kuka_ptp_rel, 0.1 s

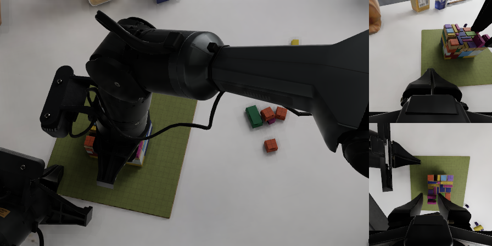R joints 64 117 -82 6 52 -19, 268 30 70, 4 15 -99, 89 -46 -3, 35. L joints -32 103 -15 1 -43 2, 271 132 13, 62 -40 -68, -54 -84 0, 0. Camera 8 -3 688, 39 -9 -92, -27 -96 -2

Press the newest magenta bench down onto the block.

R: GRIP(35.9)
